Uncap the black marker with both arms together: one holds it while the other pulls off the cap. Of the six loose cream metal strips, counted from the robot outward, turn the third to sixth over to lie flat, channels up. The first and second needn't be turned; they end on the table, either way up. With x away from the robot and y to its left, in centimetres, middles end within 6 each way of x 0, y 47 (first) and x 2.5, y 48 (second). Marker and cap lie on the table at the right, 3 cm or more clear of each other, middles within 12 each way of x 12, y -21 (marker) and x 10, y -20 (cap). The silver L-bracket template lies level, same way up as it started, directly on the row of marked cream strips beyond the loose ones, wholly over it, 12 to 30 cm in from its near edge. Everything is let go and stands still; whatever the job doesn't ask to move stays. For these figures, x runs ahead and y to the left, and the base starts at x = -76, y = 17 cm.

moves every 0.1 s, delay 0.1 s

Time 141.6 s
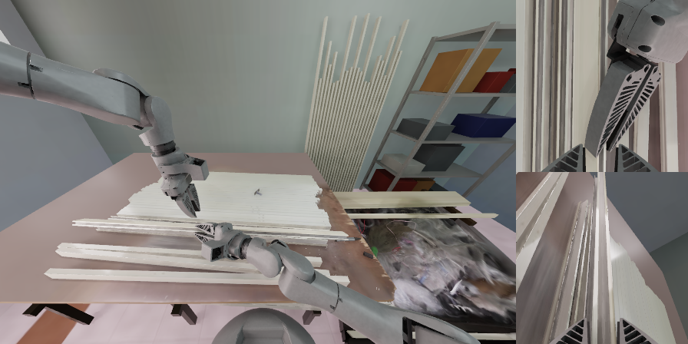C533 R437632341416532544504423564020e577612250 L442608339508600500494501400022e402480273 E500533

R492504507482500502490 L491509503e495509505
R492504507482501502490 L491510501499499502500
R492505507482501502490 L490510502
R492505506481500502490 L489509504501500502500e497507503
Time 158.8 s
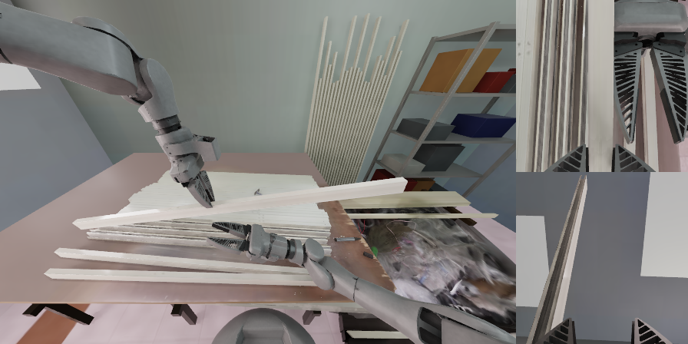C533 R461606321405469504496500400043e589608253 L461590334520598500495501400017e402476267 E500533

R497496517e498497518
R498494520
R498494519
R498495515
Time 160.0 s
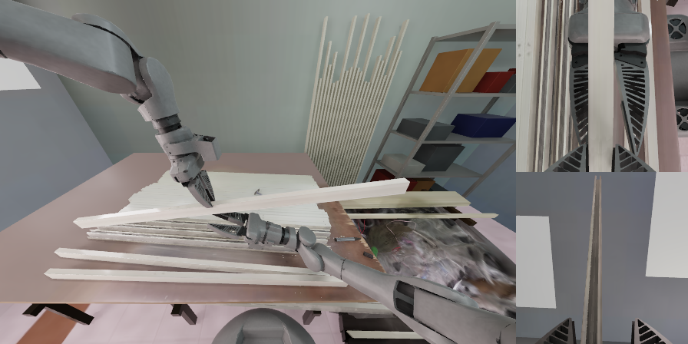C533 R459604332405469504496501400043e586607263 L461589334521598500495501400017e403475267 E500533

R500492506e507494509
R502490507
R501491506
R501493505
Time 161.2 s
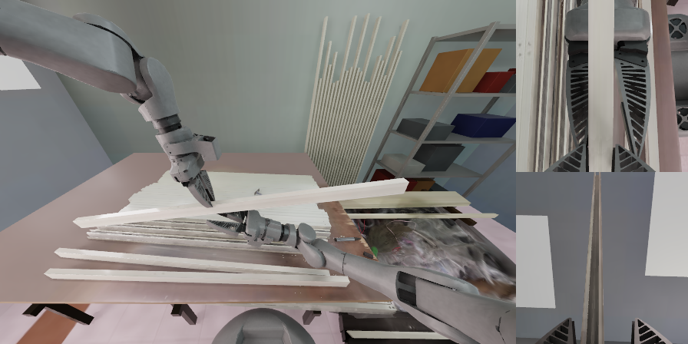C533 R458601333405469504496501400043e589604267 L461589335520598500495501400017e404473267 E500533

R500493506
R500493506
R501494506
R501495505
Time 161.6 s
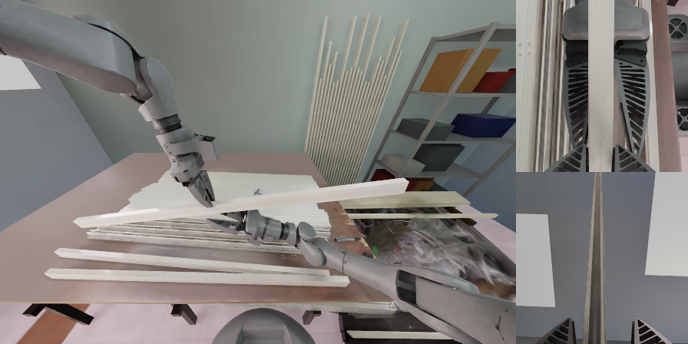C533 R458600333405469504496501400043e590604267 L461590335520598500495501400017e404473267 E500533

R501495505
R501496505
R501496505
R501497504
R500498502
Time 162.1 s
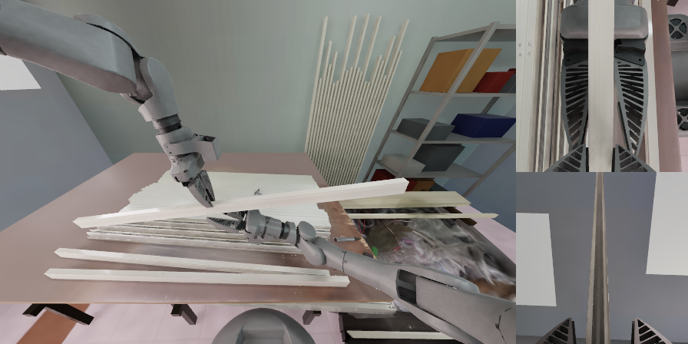C533 R459599334405469504495501400043e590604267 L461590335520598500495501400017e404473267 E500533

hold
hold
hold
R500499500500500500460
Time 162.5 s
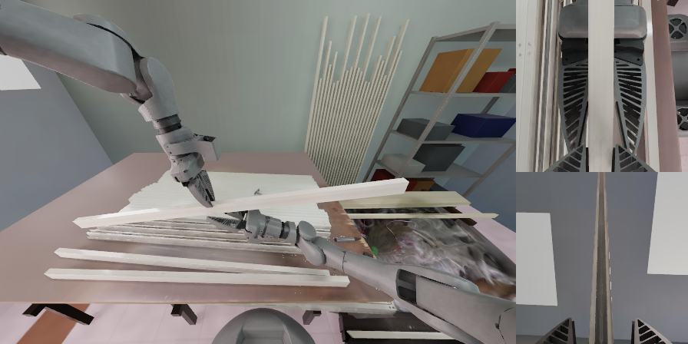C533 R459599334405469504495501400043e590604267 L461590335520598500495501400017e404473267 E500533

R500499500500500500460
R500500500500500500478
R500500499501499500481
R500500499501499500481
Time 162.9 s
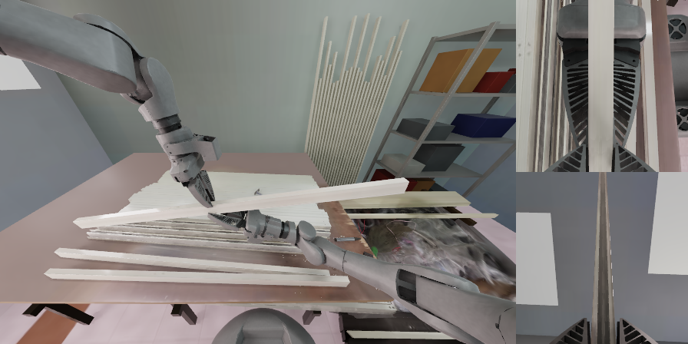C533 R458599334405469504495501400020e590604268 L461590334521598500495501400017e404473267 E500533

R500500499500500500481
L499500500500500499525
L499500499500500500525
L499500500500500500522
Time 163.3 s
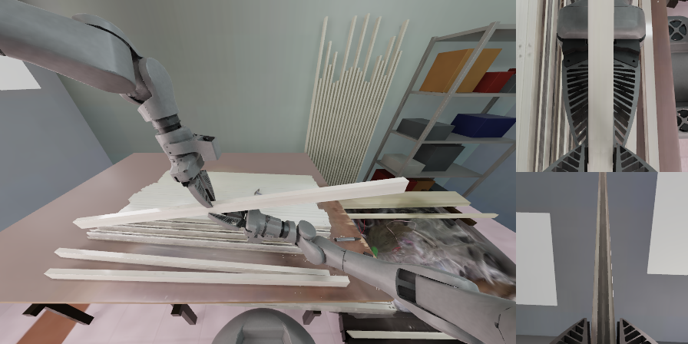C533 R459599334405469504495501400020e590603268 L462590334521598500495501400037e404474267 E500533

L499500500500500500505
hold
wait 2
R500504499492502500490
R499509497484503501490
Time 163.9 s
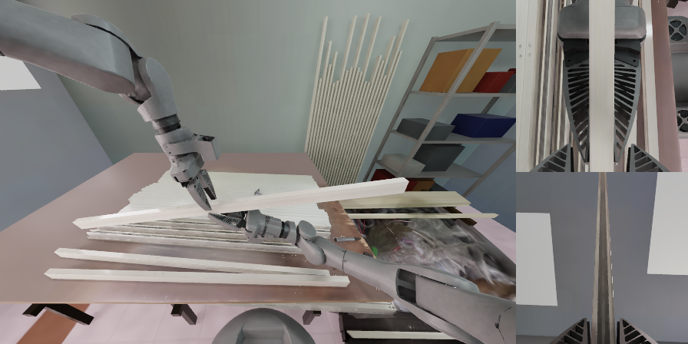C533 R458599335405469507494497400020e591604266 L461589335521598500495501400040e404474266 E500533

R499514495480503502490
R499515496480504502490
R498514496480504502490
R497514495480503502490
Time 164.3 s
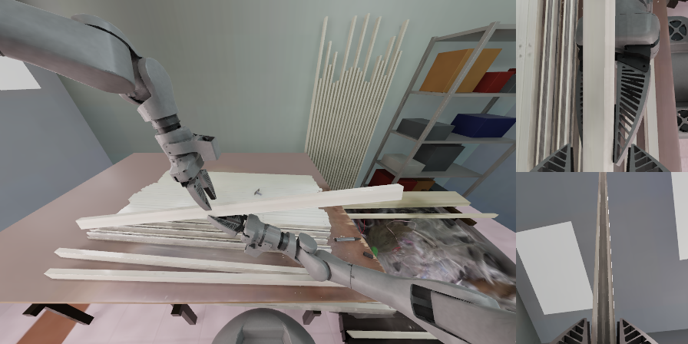C533 R458603334407469521489470405020e594604259 L461589335521598500495501400040e404474266 E500533

R495513495480503502490
R495512495480503502490
R494512494480503503490
R494512495480503503490
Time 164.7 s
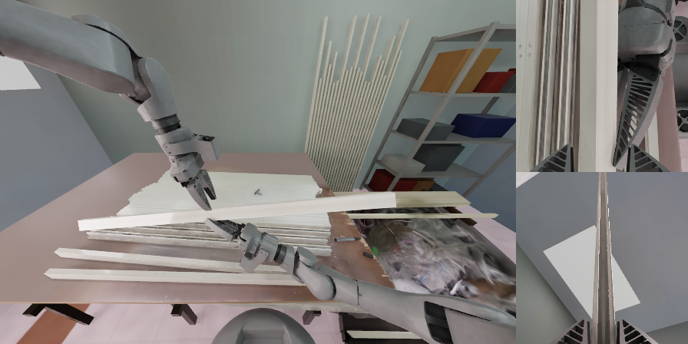C533 R456609333410475535485441420020e596605252 L461589335521598500495501400040e404473266 E500533

R493512495480503504490 Le504496498
R492510495481502504490 Le504495498
R491510494480502504490 L502498500
R491509494480502504490
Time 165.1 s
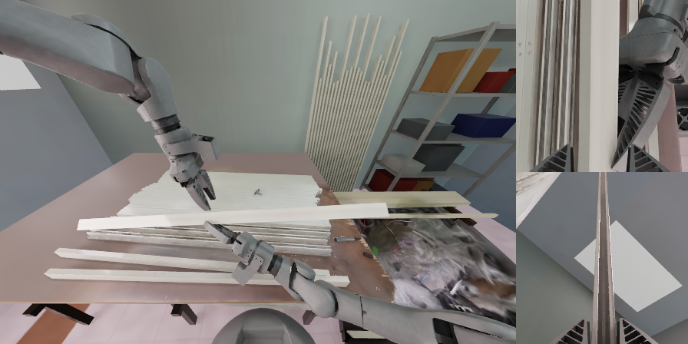C533 R453612333413481545485423438020e596606247 L461589335521598500495501400040e405473266 E500533

R490509494480501504490
R489508495481501504490
R489507495481501504490
R489507495481502505490
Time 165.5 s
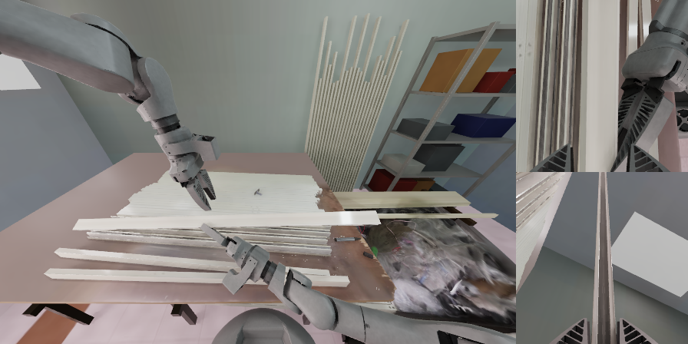C533 R449617332415491552488407466020e594607243 L461589334521598500495501400040e405473266 E500533

R490506496481501505490e491505489
R490506498481501505490
R489506496481501504490
R489506496480501504490
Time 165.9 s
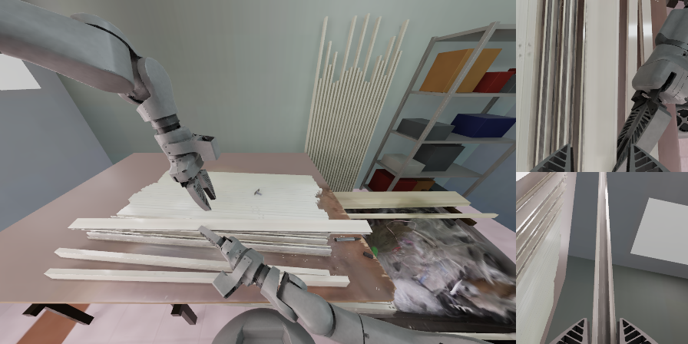C533 R446622331417502556493400493020e591609240 L461589334521598500495501400040e405473266 E500533

R489504498481500505490
R489504498481500505490
R489504499481500504490
R490503499481500504490
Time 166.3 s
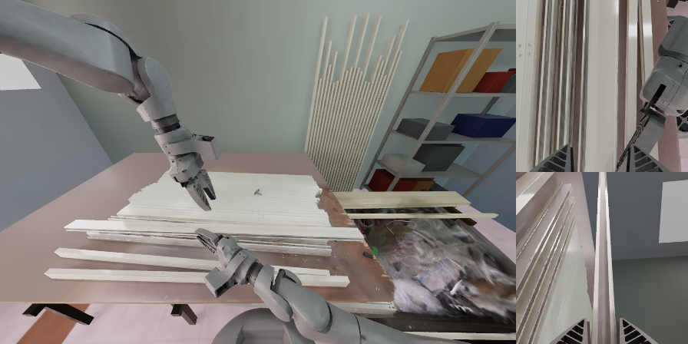C533 R442625331417514554498403522020e587610239 L461589334521598500495501400040e405473266 E500533

R491503501482501504490
R490504501482501504490
R490504501481500504490
R490504501481500504490
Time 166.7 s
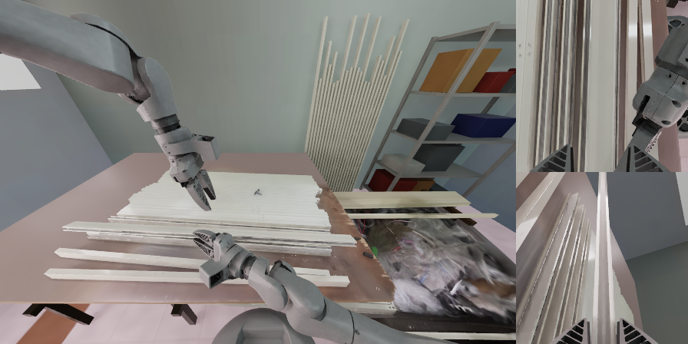C533 R440629331417524550502411545020e582612240 L461589334521598500495501400040e405473266 E500533

R491503502481500503490
R491503503481500503490
R491502505482500503490
R491504505482500502490
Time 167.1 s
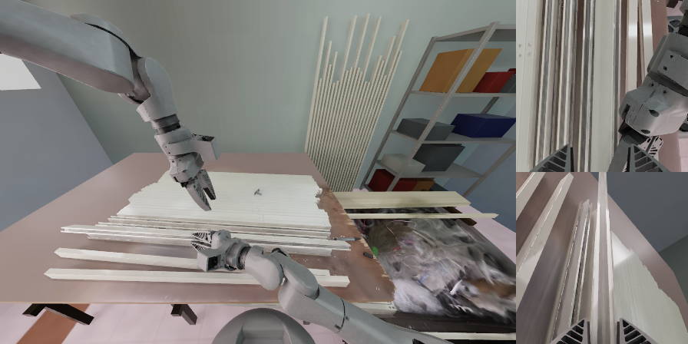C533 R436632331416535542504428569020e576613243 L461589334521598500495501400040e405473266 E500533

R492506505481501502490
R492505505481501502490
R493506505481500502490
R493505505482500502490
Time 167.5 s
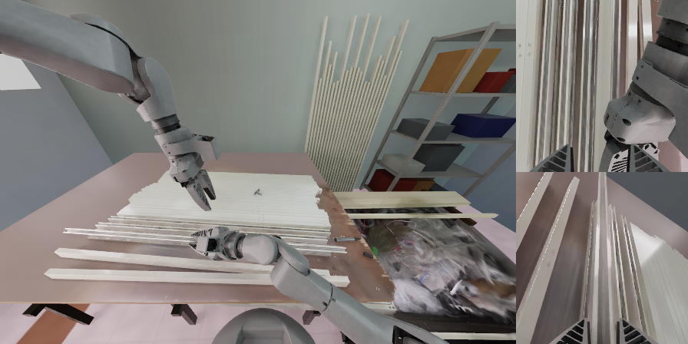C533 R434637332416544531506450587020e567613247 L461589334521598500495501400040e405473266 E500533

R494506506482500502490
R494506505481500502490
R495507506481500502490
R495507505481500502490
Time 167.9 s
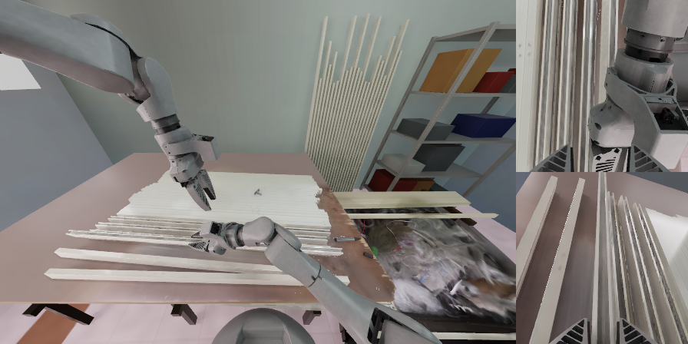C533 R433642334415550516507480598020e559612255 L461589334521598500495501400040e405473266 E500533

R496507506481501502490
R496507506481500502490
R497509504489500502490
R498509503
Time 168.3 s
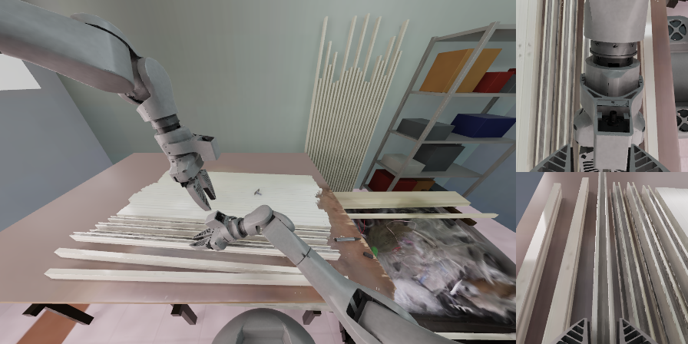C533 R432646335414551506508500600020e554611260 L461589334521598500495501400040e405473266 E500533

R498510501e504500501
R498510501e505500501
R500512501
R499511502
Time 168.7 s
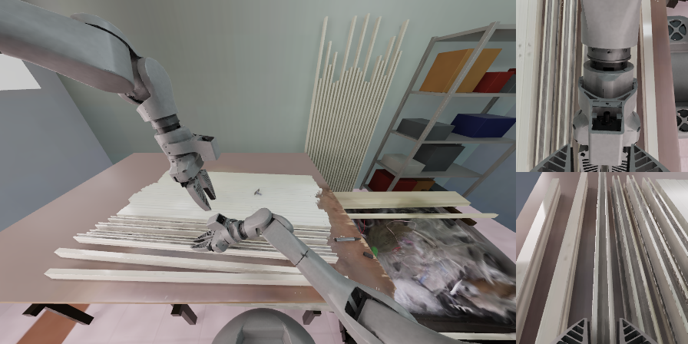C533 R432651335414551506508501600020e554610260 L461589334521598500495501400040e405473266 E500533

R498512500
R498510499
R498508498
R498504499
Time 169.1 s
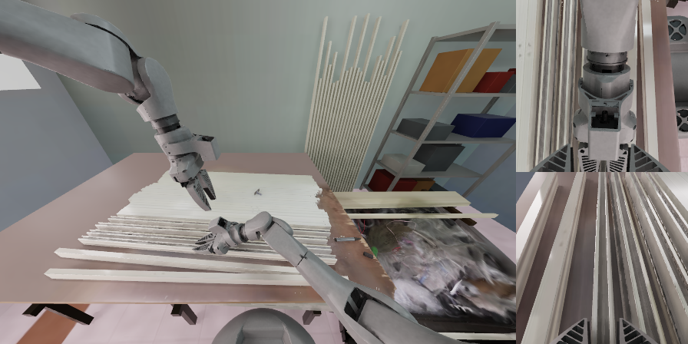C533 R432656336414551507508500600020e554610260 L461589334521598500495501400040e405473266 E500533

R497501499
R498500499500500501514
R498499499501500501508
R498498499501500501508
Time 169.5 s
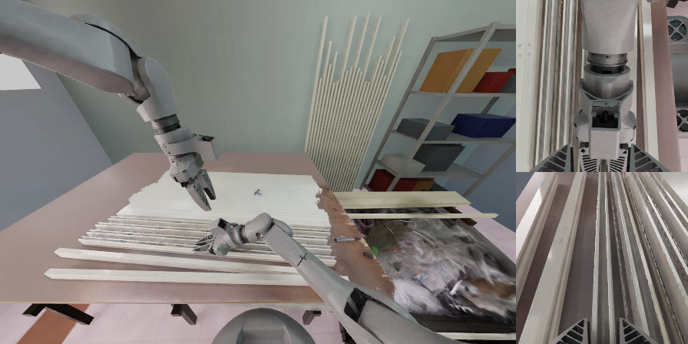C533 R432656335414550507508500600027e554611260 L461589334521598500495501400040e405473266 E500533

hold
hold
hold
R502494499
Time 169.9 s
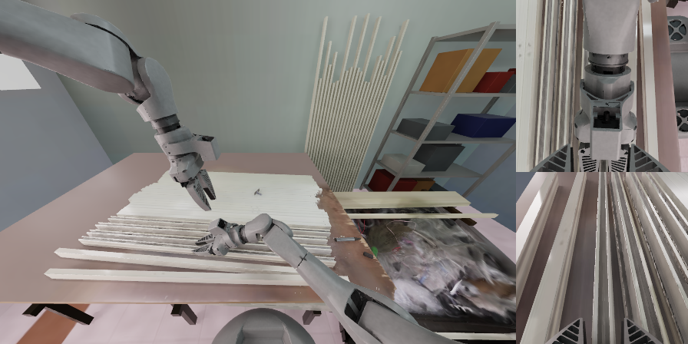C533 R432656335414550507508500600027e555611259 L461589334521598500495501400040e405473266 E500533

R505489500
R506487500
R507487501
R505492500
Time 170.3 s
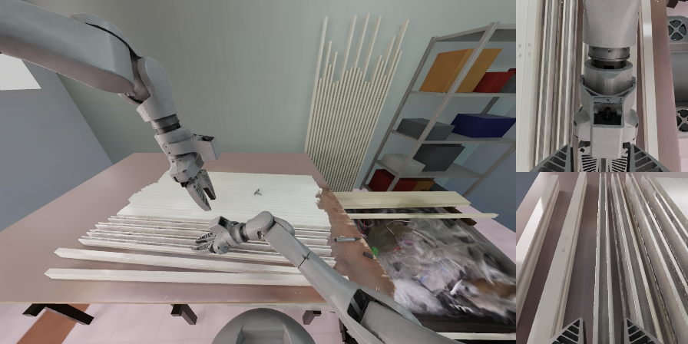C533 R433651335414550507508499600027e556611259 L461589334521598500495501400040e405473266 E500533

R507493500499500500517
R509490500499500500517
R511489501500500500509
R510490500
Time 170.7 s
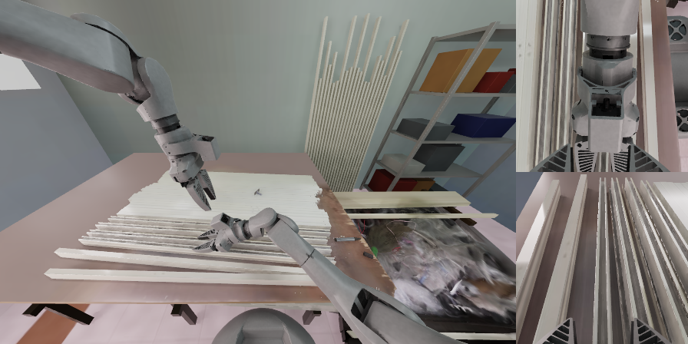C533 R436648335413550507508500600042e558611260 L461589334521598500495501400040e405473266 E500533

R509491500
R508491500
R508493500
R507494500499500499519
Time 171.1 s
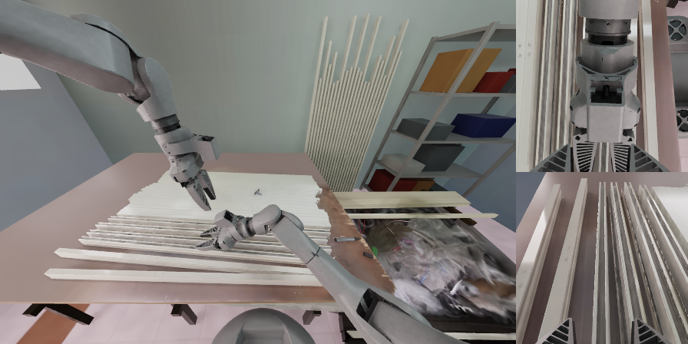C533 R439644335414550507507500600047e560611260 L461589334521598500495501400040e405473266 E500533

R507494500499500499519
R506492502500500500510
R506493502
R505494502
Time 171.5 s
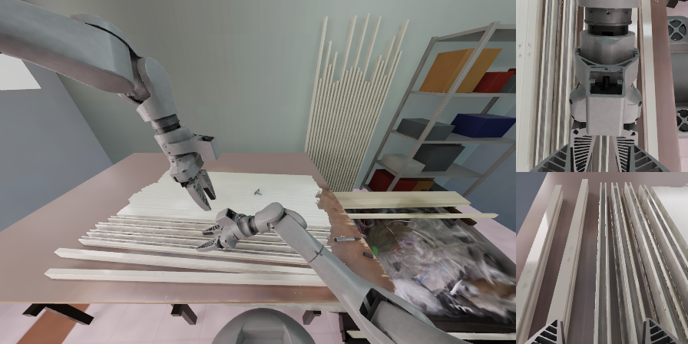C533 R441642335414550506507500600060e561611260 L461589334521598500495501400040e405473266 E500533

R505494501
R504495501
R504495501
R504496501
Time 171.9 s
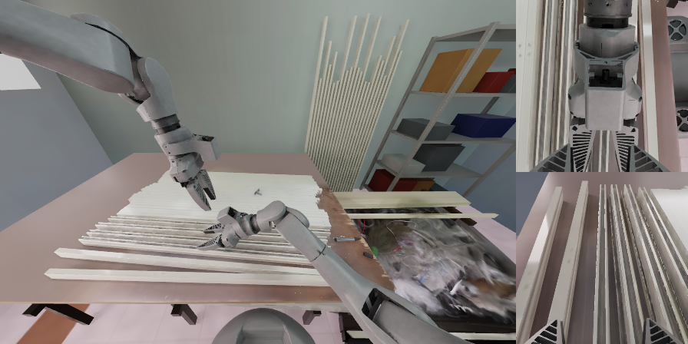C533 R443641335414550506507500600060e562611260 L461589334521598500495501400040e405473266 E500533

R504496502
R503496501
R503496501
R503496501
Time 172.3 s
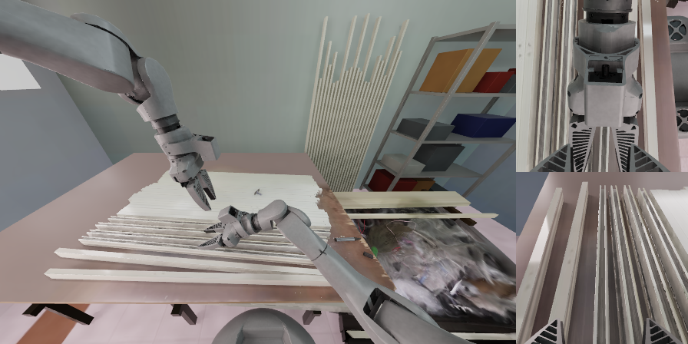C533 R443640335414550506507500600060e562611260 L461589334521598500495501400040e405473266 E500533

R503497501
R503497501
R503497501
R503497501
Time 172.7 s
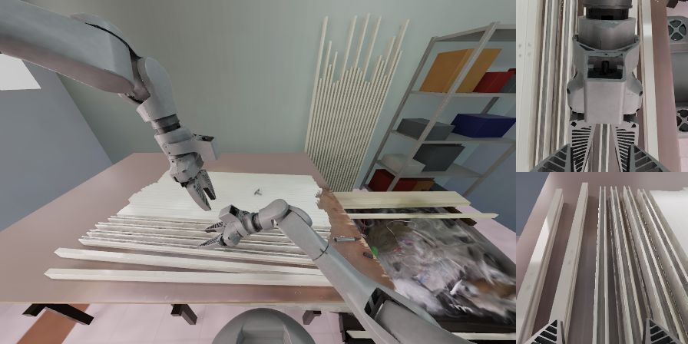C533 R444639335414550506507500600060e563611260 L461589334521598500495501400040e405473266 E500533

R503497501
R503497501
R503497501
R503497501
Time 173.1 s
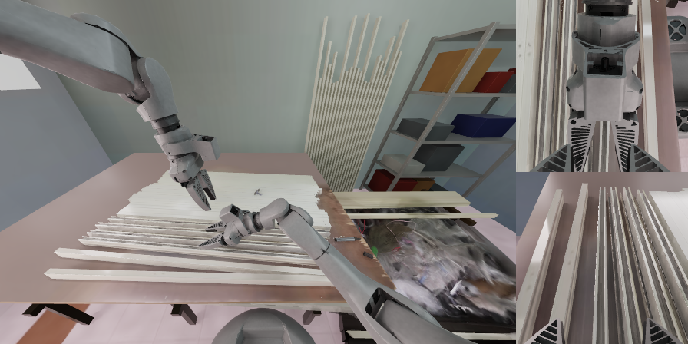C533 R445638335414550506507500600060e563611260 L461589334521598500495501400040e405473266 E500533

R502497501
R502497501
R501498501
R501498501
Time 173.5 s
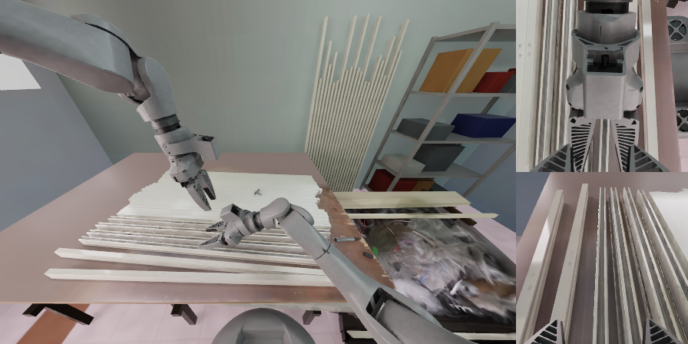C533 R445638335414550506507500600060e563611261 L461589334521598500495501400040e405473266 E500533

R501498501
R501499501
R501499501
hold
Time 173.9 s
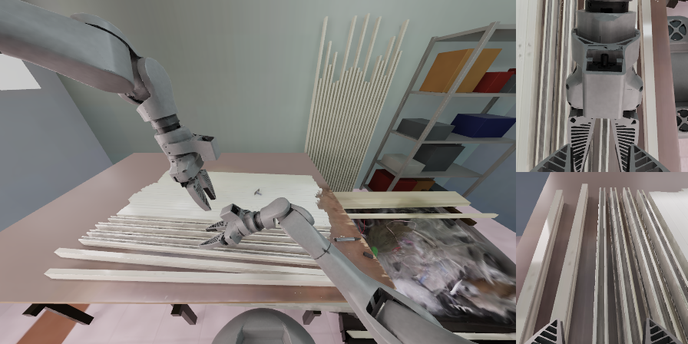C533 R445638335414550506507500600060e563611261 L461589334521598500495501400040e405473266 E500533

hold
hold
hold
hold
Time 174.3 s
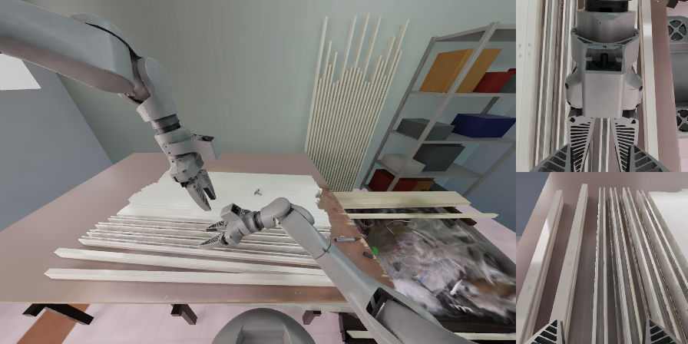C533 R445638335414550506507500600060e563611261 L461589334521598500495501400040e405473266 E500533

hold
hold
hold
hold
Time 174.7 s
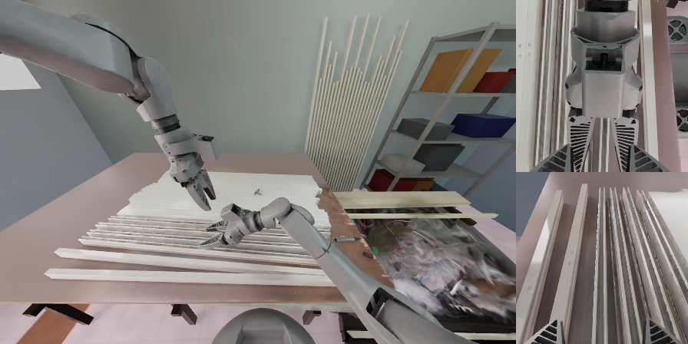C533 R445638335414550506507500600060e563611261 L461589334521598500495501400040e405473266 E500533

done
